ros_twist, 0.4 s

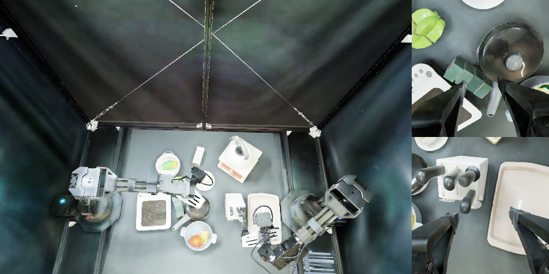R -71 -202 154, 63 18 -76, 19 -98 -7, 63. L 30 67 100, 5 0 -100, -51 -86 -3, 39. Camera -196 5 1225, 43 -1 -90, 2 -100 2

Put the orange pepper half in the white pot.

right_twist: {linear: {x: 0.000, y: 0.000, z: 0.000}, angular: {x: 0.00, y: 0.00, z: 0.00}}
right_gripper: {position: 0.063}
left_twist: {linear: {x: -0.099, y: -0.061, z: 0.006}, angular: {x: -0.05, y: 0.06, z: 0.34}}
left_gripper: {position: 0.038}
